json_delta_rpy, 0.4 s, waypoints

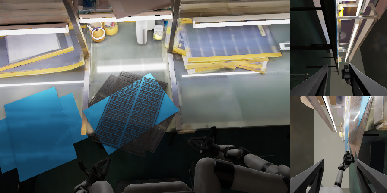R 278 -197 84, 41 91 3, 2 3 -100, 59. L 223 212 5, 80 -60 1, -2 0 100, 39. Camera -15 34 1224, 43 -2 -90, -5 -100 0

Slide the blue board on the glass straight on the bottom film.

{"right": {"position": {"x": 0.4, "y": -0.8, "z": -0.4}, "rotation": {"roll": -0.7, "pitch": 0.4, "yaw": 0.0}, "grip": 0.67}, "left": {"position": {"x": -2.0, "y": 0.1, "z": -2.0}, "rotation": {"roll": 0.1, "pitch": 0.5, "yaw": 0.5}, "grip": 0.45}}
